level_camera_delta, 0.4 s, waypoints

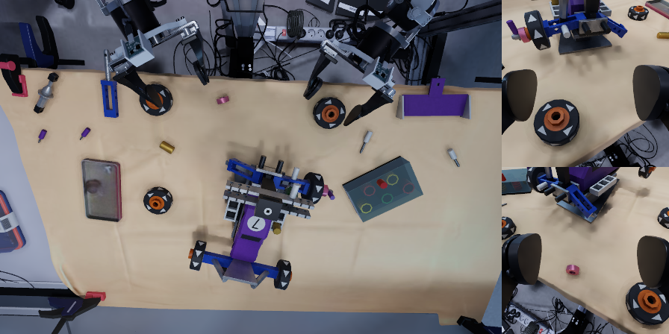R -138 505 -38, 39 24 -89, -92 1 -40, 89. L 140 546 -73, -53 15 -83, -84 -7 53, 89. Camera 679, -2 94 -34, 100 2 0

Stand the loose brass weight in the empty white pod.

R504497493496498499500 L483488461484513501500
